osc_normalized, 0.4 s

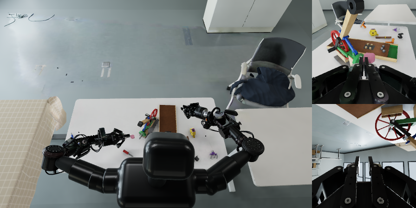R 490 -184 259, 55 67 -50, -77 64 0, 20. L 314 185 179, 34 -87 -36, -94 -35 -6, 5. Camera -134 13 1267, 54 -1 -84, 1 -100 2

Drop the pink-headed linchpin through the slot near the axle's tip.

[-0.020, 0.402, 0.313, 0.645, 0.466, -0.059, 0.56, 0.509, -0.059, 0.225, 0.144, -0.277, 0.018, 1.00]
